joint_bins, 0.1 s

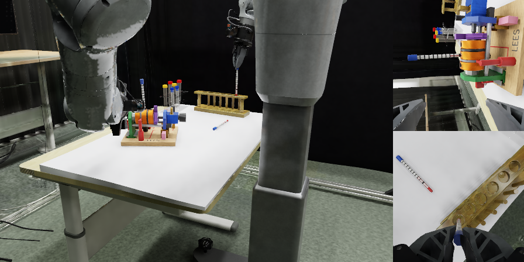R joints -131 -20 129 -83 8 26 75, 288 -552 206, 19 18 -97, 65 -76 -2, 9. L joints 39 -44 9 -82 39 -16 25, 433 7 153, 39 -88 -26, -12 23 -97, 59. Camera -139 736 389, 41 -85 -32, -90 -43 0

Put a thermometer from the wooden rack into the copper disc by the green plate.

119 130 139 126 131 130 130 9 128 128 128 128 128 128 128 195
